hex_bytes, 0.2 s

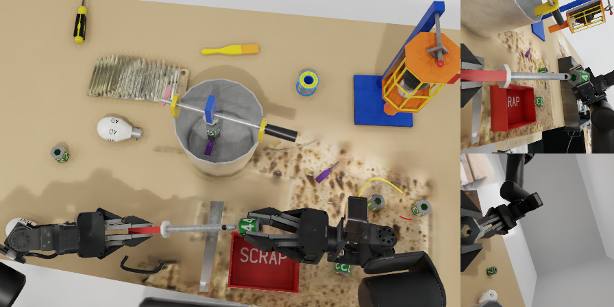R 42 868 114, -99 -2 15, 14 29 95, 28. L -163 950 119, 92 37 12, 5 18 -98, 12. Camera 1087, 0 96 27, 100 0 0

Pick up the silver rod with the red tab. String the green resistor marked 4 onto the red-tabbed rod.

7DE80A8627FC80F800FFF800800800800800800FFF
